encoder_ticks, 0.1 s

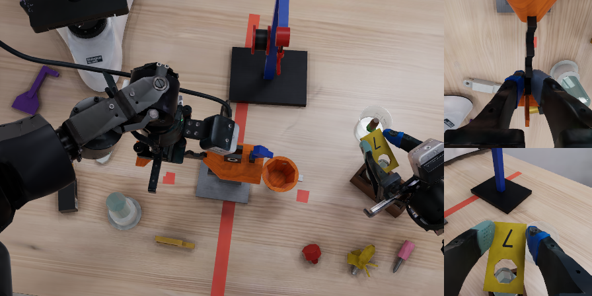R joints 25 38 -51 30 25 34 47, 358 -206 111, 75 61 -27, 63 -77 0, 34. L joints -54 -24 76 70 -45 -44 71, 307 91 108, 0 -1 -100, -100 2 0, 6. Camera 56 -18 910, 31 4 -95, 12 -99 0
2330,2478,1472,2394,2327,2436,2582,34,1431,1774,2908,2850,1533,1544,2854,6

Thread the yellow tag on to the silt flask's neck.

2321,2509,1485,2483,2367,2422,2451,0,1431,1774,2908,2850,1533,1544,2854,0
